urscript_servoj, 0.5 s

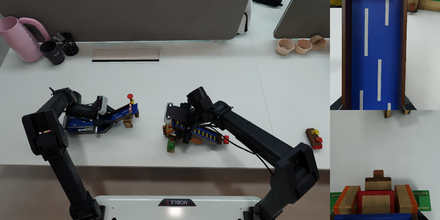R joints 35 101 77 -36 -26 -41, 318 0 116, 9 61 -78, 99 -14 0, 67. L joints 16 127 91 -73 57 116, 387 269 55, 4 -85 -52, -100 -5 -1, 51. Camera 2 7 865, 46 4 -89, 1 -100 -4
servoj([0.6058, 1.7695, 1.3458, -0.6256, -0.4461, -0.7193]) # right
rq_move(60) # right
servoj([0.2825, 2.2195, 1.5957, -1.2742, 0.9913, 2.0241]) # left
rq_move(107) # left

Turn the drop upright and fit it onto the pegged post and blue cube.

rq_move(178) # right
servoj([0.1705, 2.1327, 1.5171, -1.2623, 0.9973, 1.9920]) # left
rq_move(226) # left
